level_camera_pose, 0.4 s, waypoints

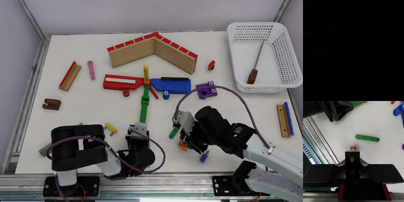R 108 858 316, -57 77 28, 43 -1 90, 24. L -69 909 389, 10 18 98, -99 -2 10, 24. Camera 929, -3 87 50, 100 3 0
R527714329443577528543499590024 L483727347510518598401498510024

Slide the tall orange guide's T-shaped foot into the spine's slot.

R519702339441577523534499594001 L483727347511518598401498511000
